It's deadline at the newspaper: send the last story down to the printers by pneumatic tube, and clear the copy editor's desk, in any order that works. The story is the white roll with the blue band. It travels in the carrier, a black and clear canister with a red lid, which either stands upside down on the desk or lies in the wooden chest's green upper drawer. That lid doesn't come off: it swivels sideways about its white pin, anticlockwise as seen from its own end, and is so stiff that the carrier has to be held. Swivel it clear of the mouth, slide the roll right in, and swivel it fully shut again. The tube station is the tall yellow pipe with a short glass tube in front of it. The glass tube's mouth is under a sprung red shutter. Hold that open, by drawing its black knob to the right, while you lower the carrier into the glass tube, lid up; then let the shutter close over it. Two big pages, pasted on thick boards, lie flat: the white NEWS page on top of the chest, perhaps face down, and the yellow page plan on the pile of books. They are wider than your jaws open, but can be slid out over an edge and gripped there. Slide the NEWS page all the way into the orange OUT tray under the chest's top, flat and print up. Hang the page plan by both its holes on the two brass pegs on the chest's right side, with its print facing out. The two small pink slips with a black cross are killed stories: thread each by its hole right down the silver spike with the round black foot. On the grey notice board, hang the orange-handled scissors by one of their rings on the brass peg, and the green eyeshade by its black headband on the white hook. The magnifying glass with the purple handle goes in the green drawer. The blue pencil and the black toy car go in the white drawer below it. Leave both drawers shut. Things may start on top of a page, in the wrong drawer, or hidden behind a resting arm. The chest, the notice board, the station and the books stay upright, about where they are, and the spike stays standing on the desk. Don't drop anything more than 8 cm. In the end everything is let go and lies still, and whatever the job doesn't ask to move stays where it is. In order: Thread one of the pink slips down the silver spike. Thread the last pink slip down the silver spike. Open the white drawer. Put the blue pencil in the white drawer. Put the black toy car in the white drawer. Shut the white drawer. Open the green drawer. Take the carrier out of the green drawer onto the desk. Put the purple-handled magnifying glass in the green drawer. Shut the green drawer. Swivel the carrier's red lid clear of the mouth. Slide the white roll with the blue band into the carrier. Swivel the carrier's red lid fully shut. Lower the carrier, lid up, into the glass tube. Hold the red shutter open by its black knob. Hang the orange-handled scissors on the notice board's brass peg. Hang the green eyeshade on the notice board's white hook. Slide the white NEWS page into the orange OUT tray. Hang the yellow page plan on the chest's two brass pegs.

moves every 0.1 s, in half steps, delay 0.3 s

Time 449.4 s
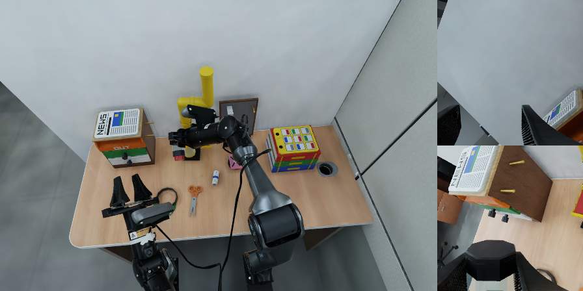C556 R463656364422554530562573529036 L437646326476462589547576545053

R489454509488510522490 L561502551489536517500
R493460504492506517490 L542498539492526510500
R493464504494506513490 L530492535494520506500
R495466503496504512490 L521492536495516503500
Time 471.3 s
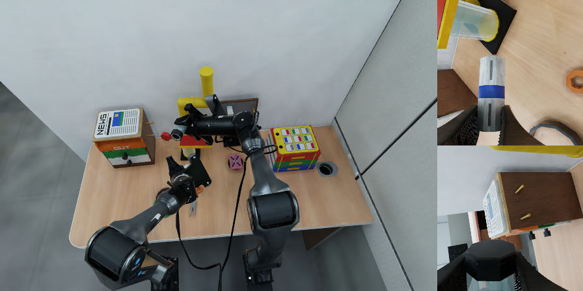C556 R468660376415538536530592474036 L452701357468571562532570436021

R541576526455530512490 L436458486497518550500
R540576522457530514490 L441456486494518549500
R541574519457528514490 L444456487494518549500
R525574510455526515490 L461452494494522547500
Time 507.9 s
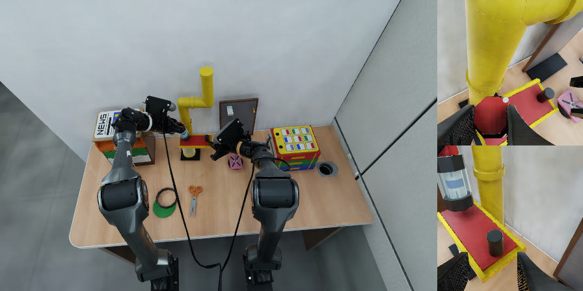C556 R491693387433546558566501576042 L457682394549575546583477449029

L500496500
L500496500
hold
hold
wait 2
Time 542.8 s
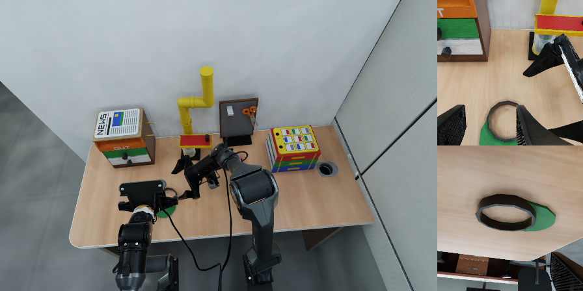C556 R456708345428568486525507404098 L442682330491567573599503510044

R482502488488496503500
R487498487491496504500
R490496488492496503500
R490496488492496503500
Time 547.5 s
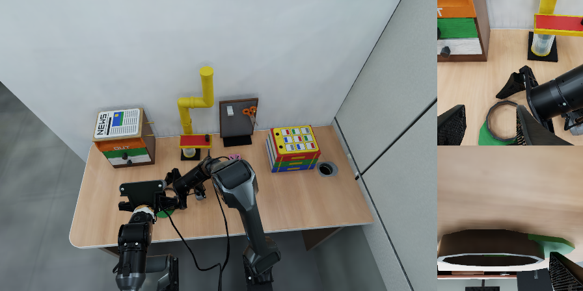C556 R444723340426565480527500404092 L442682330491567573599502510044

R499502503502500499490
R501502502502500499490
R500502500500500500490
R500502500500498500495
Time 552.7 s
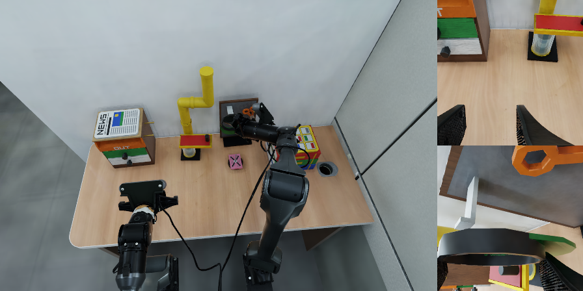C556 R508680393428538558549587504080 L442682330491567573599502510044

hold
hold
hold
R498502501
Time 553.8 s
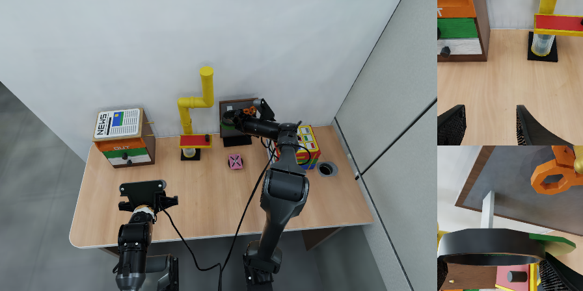C556 R508677398427536559548588506080 L442682330491567573599502510044

R496524519
R495528515
R497532514
R497530514
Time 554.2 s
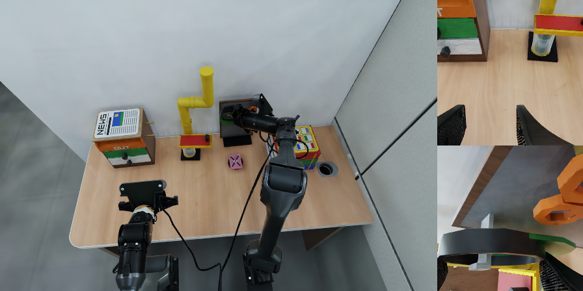C556 R507678402427535559547588505080 L442682330491567573599502510044

R497530509
R497530507
R499524506
R498522504
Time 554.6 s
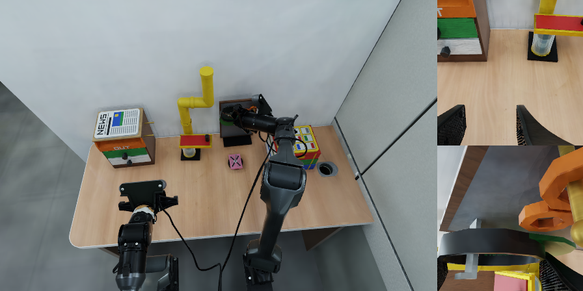C556 R507681403427537558547588504080 L442682330491567573599502510044

R497522502
R497520502
R497520502
R497520502
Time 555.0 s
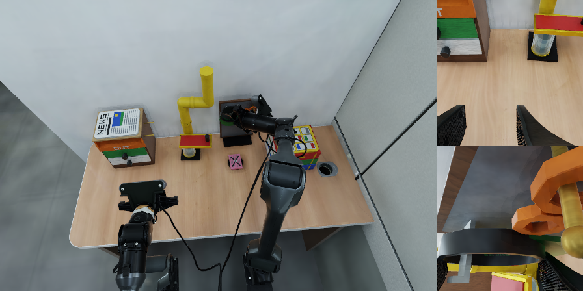C556 R507681404427536558548588505080 L442682330491567573599502510044

R498518501
R497512499
R500506500
hold
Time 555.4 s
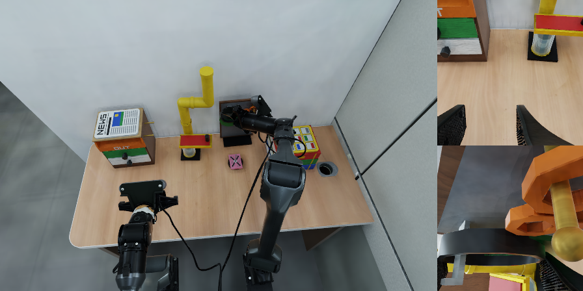C556 R507683404428537558548587504080 L442682330491567573599502510044

hold
hold
R500498500500500500520 L498490511498500501500
R500498500500500500520 L495482522496502500500
R503498491500500500512 L487464542491504501492
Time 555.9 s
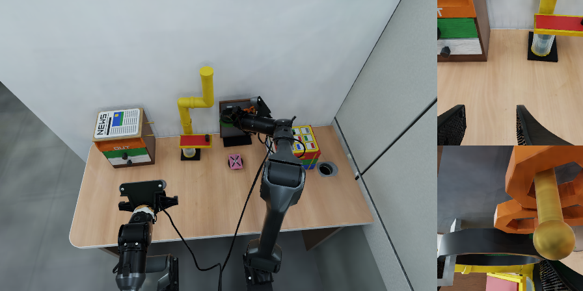C556 R507684404428538558549587504080 L442682330491567573599502510044

R508496483 L482452557488506500492
R516492466 L480450565489508498490
R523482454 L477456567489508498494
R524480456 L472462568491510497491
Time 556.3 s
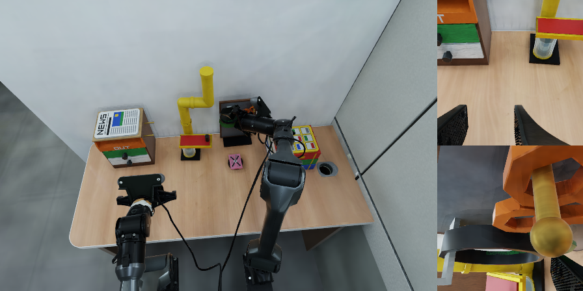C556 R507685403428538558548587503099 L439678336491570571600504509037

R520482461 L470466567492510495493
R515486464 L465470568495512496491
R515488464 L463472567495512496494
R513490465 L459474565498512497492
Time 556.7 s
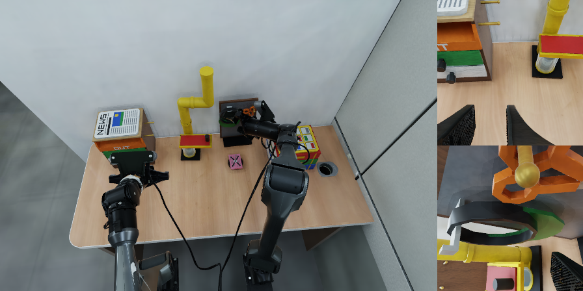C556 R511682397428537559548588503099 L434671349496574567600502504024

R513492465 L456474564500512496494
R507494474 L452480562501512494492
R504494483 L451482560504512495494
R501496487 L447484558505512497495
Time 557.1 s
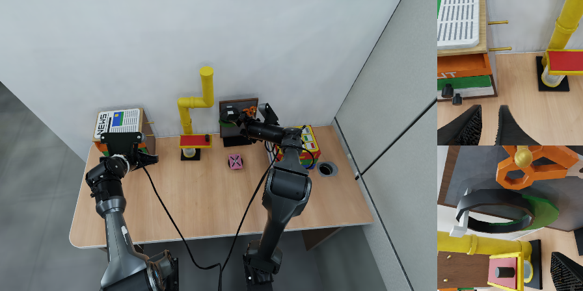C556 R513681393428537559548588503099 L426668359500575566600501500015

R501496490 L446486556507512496500
R501496490 L442488554508512497494
R501496490 L440488551508514497495
R502496492 L438490547511514498500
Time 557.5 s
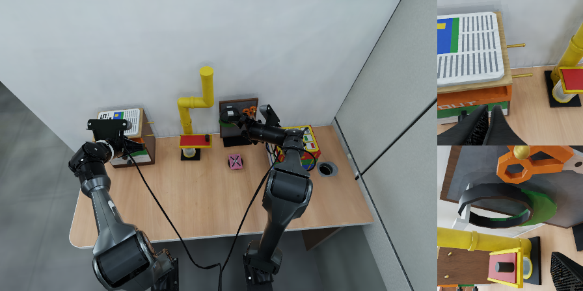C556 R513681392428537559548588503099 L416666369504573568600499495005

R500498496 L436492544512512500500
L435494540512512500500
L439494535512510500500
L458494523509510499500
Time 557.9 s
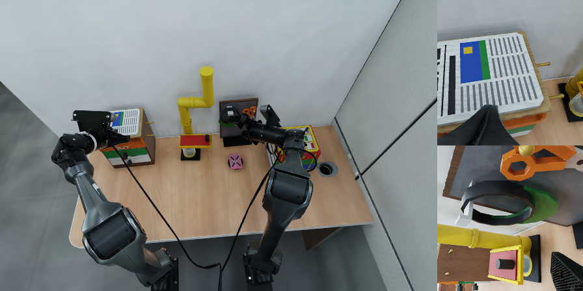C556 R513681391427537558548587504099 L403665378508568573599500489000

L466496517509508499500
L471496514509508499500
L474496515507508500500
L477496512507508500500
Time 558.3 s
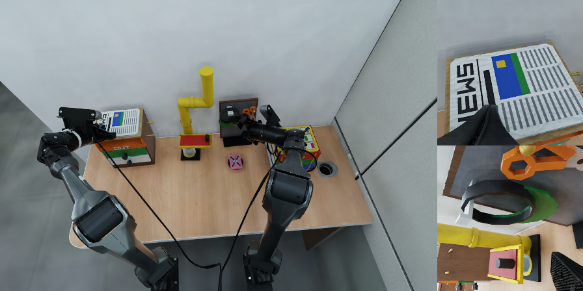C556 R513681391427537558548587504099 L394665381509565575599501487000

L483496511506506498500
L487496509506506498500
L490496507503506498500
L490496507503506498500
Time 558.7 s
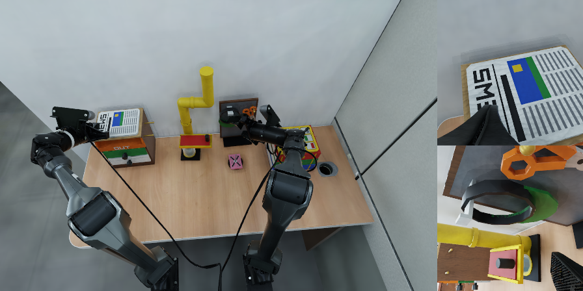C556 R513681391427537558548587504099 L389665384510562578599503485000

L492496505503506498500
L493496507504504500500
L499494506
L502494503
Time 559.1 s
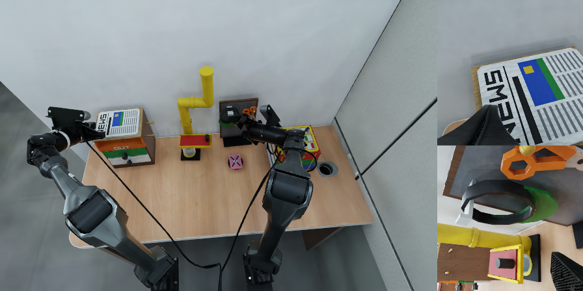C556 R513681391427537558548587504099 L385666385510561579599504484000

L506494501
L507494503
L507494503
L507494503
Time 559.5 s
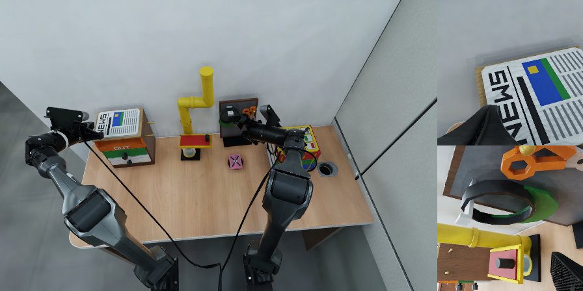C556 R513681391427537558548587504099 L385666385510560579599505484000

L506496501
L504498502
L503500501
hold
hold
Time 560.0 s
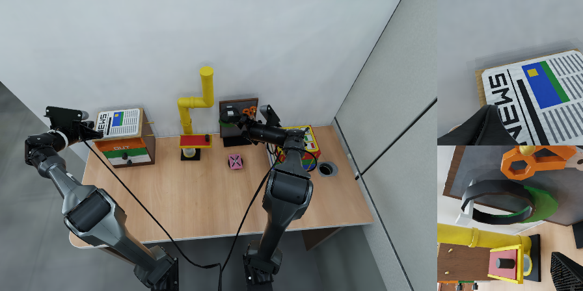C556 R513681391427537558548587504099 L385665385511559580598504483000

L493504507497500499500
L486506516493500500500
L477514527487500499500
L469522532481498500500
L476530530483500499500
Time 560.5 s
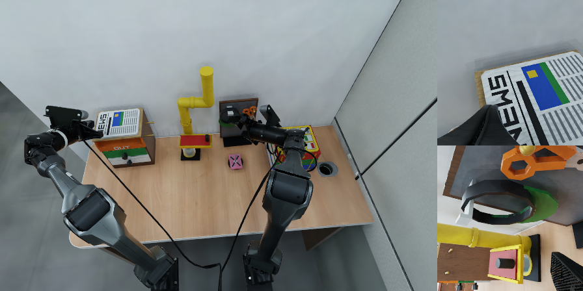C556 R513681391427537558548587504099 L384665386511560580598504483000

L486532523486500500500
L496532512491500501500
L500532507
L502526503
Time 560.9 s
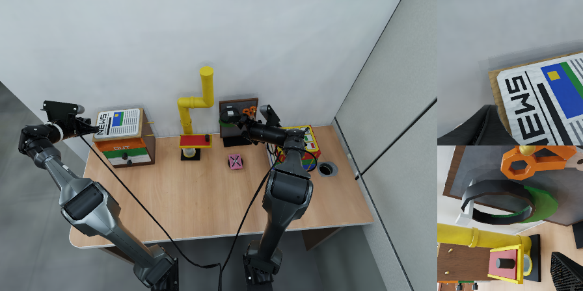C556 R513681391427537558548587504099 L379669391512566574598501483000

L502524503
L508518505
L515510505
L529504508
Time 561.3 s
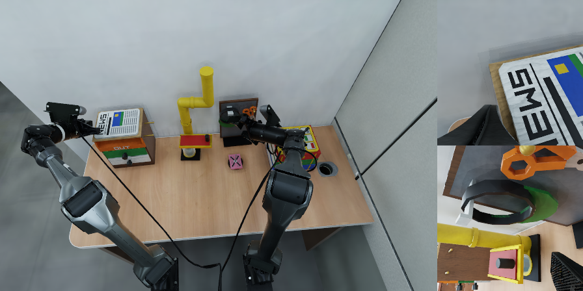C556 R513681391427537558548587504099 L379673391512568573599501483000

L539498508
L546496508
L548496507
L548498507
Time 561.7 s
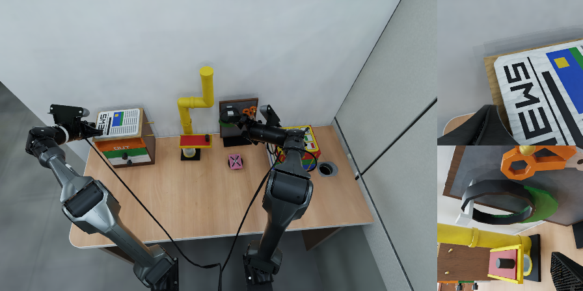C556 R513681391427537558548587504099 L382674391512568572599500483000

L547500506
L537500505
L532502505
L528500503
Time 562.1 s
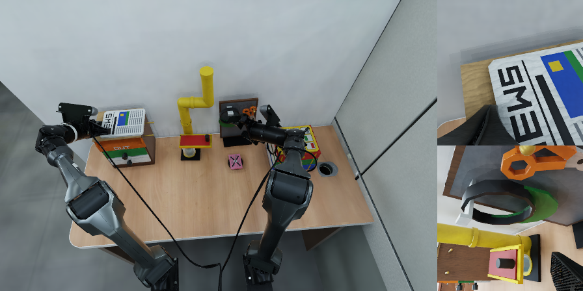C556 R513681391427537558548587504099 L389674392512568573598502482000

L528502503
L528502503
L523502502
L521500503
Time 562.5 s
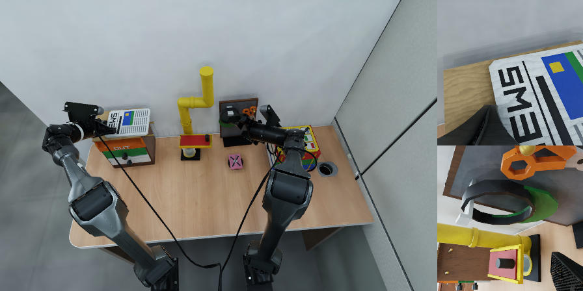C556 R513681391427537558548587504099 L392674393512568573598502482000

L523500502
L520502501
L516502499
L512502500
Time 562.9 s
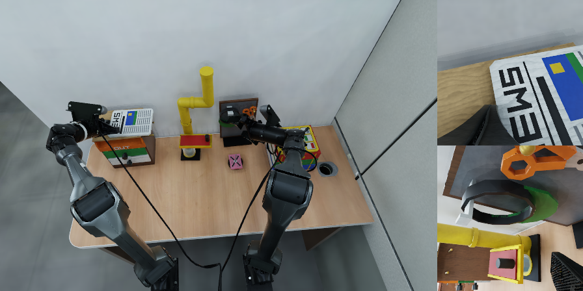C556 R513681391427537558548587504099 L394674393512567573598502483000

L509502499
L509502499
L509502499
L507502500
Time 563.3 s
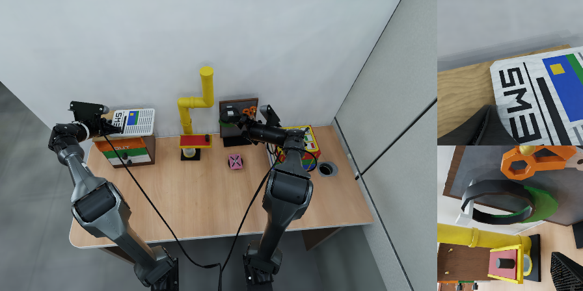C556 R513681391427537558548587504099 L395674393512567573598502483000

L504502500
hold
hold
hold
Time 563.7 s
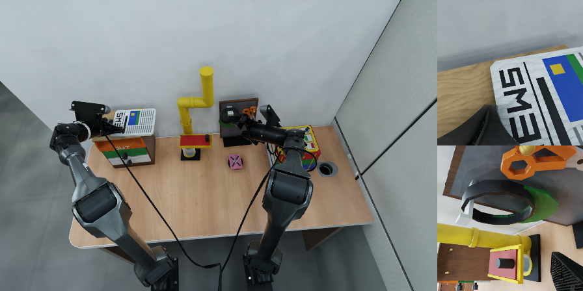C556 R513681391427537558548587504099 L396674393512568573598502483000

hold
L496488498
L493476497
L502462482503498508514
L513448468504498514506
L524452449506496524500
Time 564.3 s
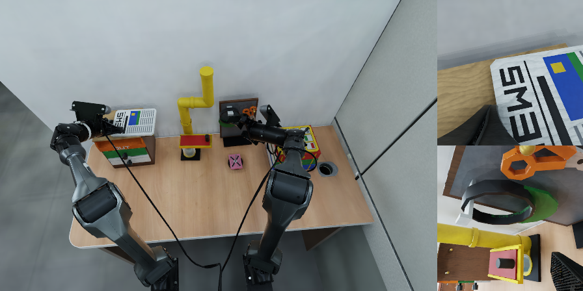C556 R513681391427537558548587504099 L397673393511568572598502483002

L533464441506494532500
L529484438507492541508
L523498440506494546508
L512510449507494551508
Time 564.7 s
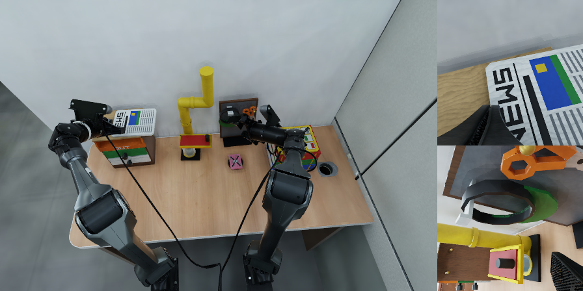C556 R513681391427537558548587504099 L401666386503567574598512485003

L505516456505496552505
L500518467506498553507
L496518472506500553505
L498514478506504553506
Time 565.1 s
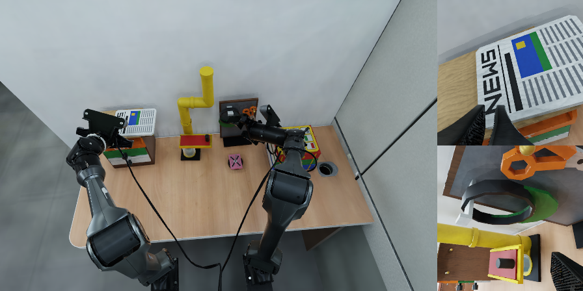C556 R513681391427537558548587504099 L406667376485564576592537487014

L500510481508506552500
L505506482508508552506
L509504485510510553505
L516498485512512552506
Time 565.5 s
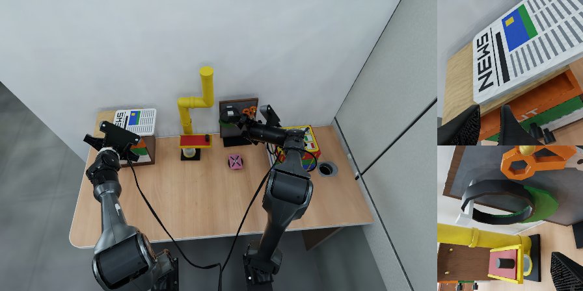C556 R513681391427537558548587504099 L407671371470556577577562486022

L522494486513514549500
L530492488513516549500
L533490488514516548500
L538490492516518547500
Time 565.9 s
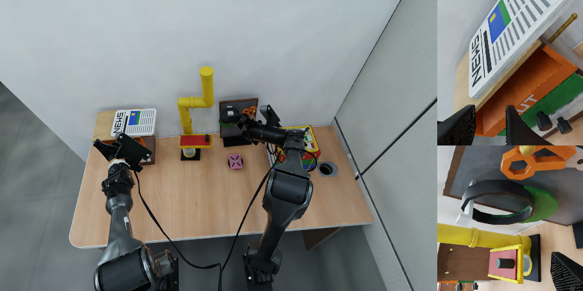C556 R513681391427537558548587504099 L411672367463541583553583484029

L542488494517520544500
L549488506517524544500
L554488517517526544500
L549492528514524536500
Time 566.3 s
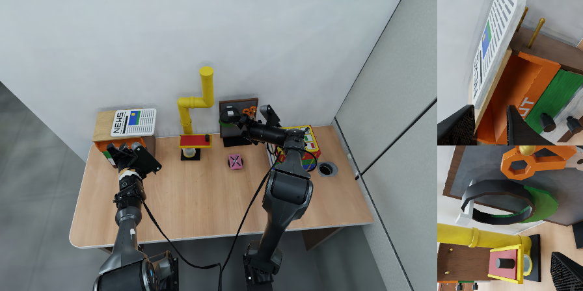C556 R513681391427537558548587504099 L417672366464527589533593485029

L538498533511520528500
L530502531507516522500
L525504527505512516500
L519504521503508512500
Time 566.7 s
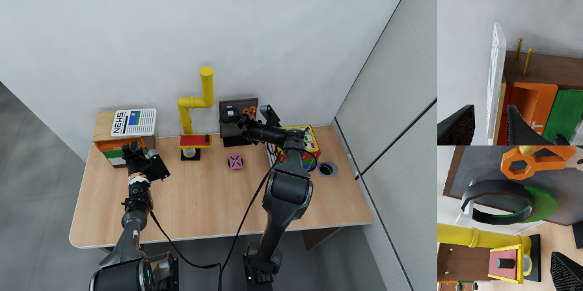C556 R513681391427537558548587504099 L427671369474513596510599489029

L512504518503506508500
L509504518503506508500
L508502519503506508500
L509502521503506508500
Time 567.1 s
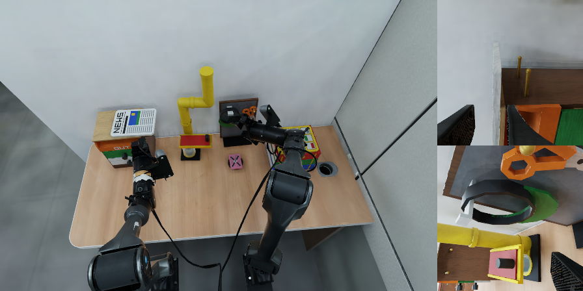C556 R513681391427537558548587504099 L430672372478510597504599490029

L509500521502506506500
L506496517503504505500
L501492513
L500488512
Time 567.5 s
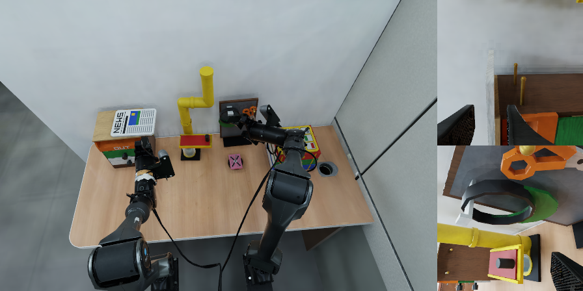C556 R513681391427537558548587504099 L432673374481510598501599490029

L498490511
L497490509
L497490509
L497492507
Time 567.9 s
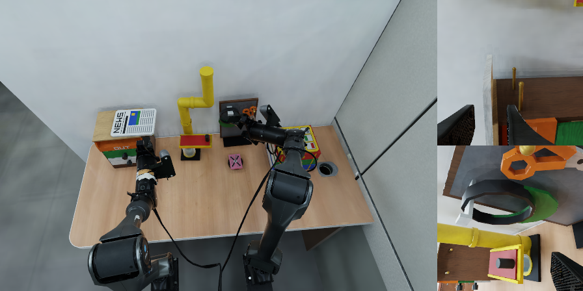C556 R513681391427537558548587504099 L432673375482510598500600490029

L496496505
hold
hold
hold
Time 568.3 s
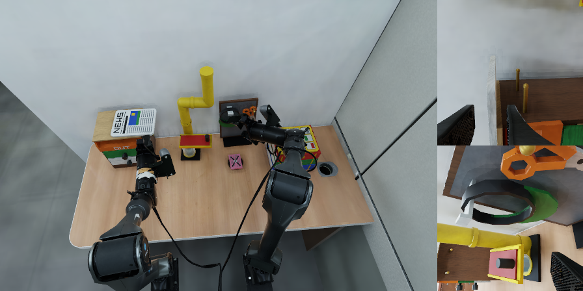C556 R513681391427537558548587504099 L432672376482508598499600492029

hold
L495498508506500501500
L495500518511500502500
L493498526514500503500
L491496527514500503500
